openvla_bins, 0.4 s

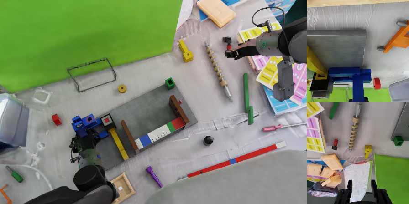R 230 -148 778, -24 -14 96, -88 44 -16, 38. L -217 96 859, -34 -38 86, -88 44 -15, 24. Camera 928, 0 -34 -94

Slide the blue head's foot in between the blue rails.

128 128 128 128 128 128 139 135 125 130 128 128 128 0
